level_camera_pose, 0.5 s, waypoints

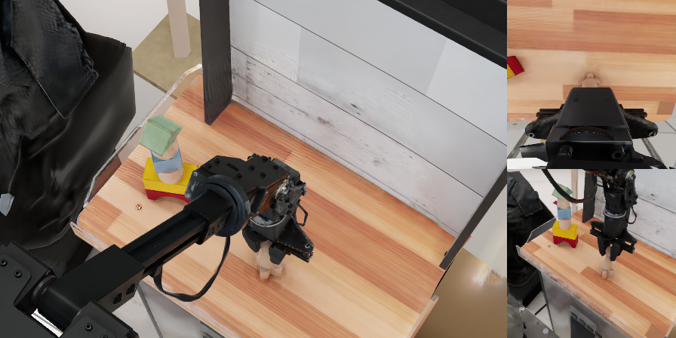R 17 790 284, 4 100 -2, 85 -4 -53, 19. Camera 869, 0 90 43, 100 0 0
R504697321504600498585496447019

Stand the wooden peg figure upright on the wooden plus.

R505693321505600498584495446056
